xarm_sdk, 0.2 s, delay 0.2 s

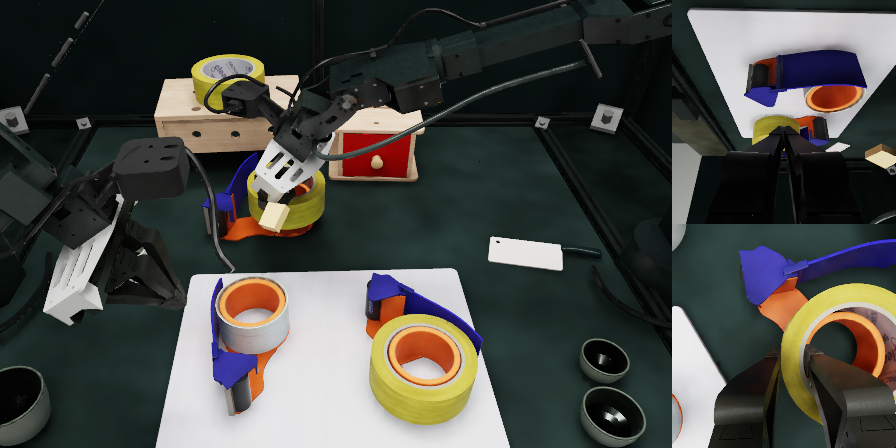R 91 77 71, 22 46 -86, 90 -44 0, 17. L -152 150 141, 4 -59 -81, 100 4 2, 0. Camera -502 23 510, 77 -5 -63, -5 -100 2
right.set_servo_cartesian([90.6, 76.9, 71.4, -179.7, -30.7, 63.7])
right.set_gripper_position(263)
left.set_servo_cartesian([-151.9, 150.1, 140.8, 178.9, 35.9, 91.5])
left.set_gripper_position(0)

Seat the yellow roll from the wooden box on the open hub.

right.set_servo_cartesian([88.1, 76.4, 66.6, -179.8, -30.1, 64.3])
right.set_gripper_position(0)
left.set_servo_cartesian([-151.8, 150.3, 140.7, 178.8, 35.9, 91.5])
